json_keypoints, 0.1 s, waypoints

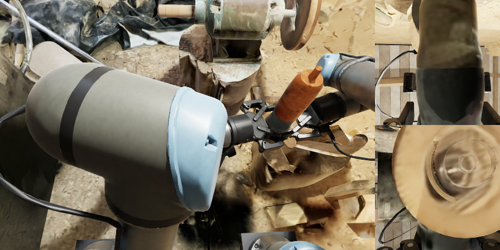R 349 -261 365, -24 95 -22, -97 -24 0, 54. L 350 -271 401, 24 -96 -14, 97 24 0, 78. Camera 79 4 942, 44 -2 -90, -4 -100 1
{"right": {"points": [377.2, -374.6, 391.2, 384.5, -252.2, 364.9, 313.2, -269.9, 364.8]}, "left": {"points": [321.2, -156.0, 417.4, 397.1, -259.6, 400.9, 302.2, -283.0, 400.4]}}

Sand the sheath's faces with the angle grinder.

{"right": {"points": [377.1, -374.7, 390.9, 365.1, -256.9, 364.8, 332.5, -265.0, 364.8]}, "left": {"points": [321.0, -155.7, 416.1, 377.8, -264.0, 399.7, 322.0, -278.0, 400.0]}}
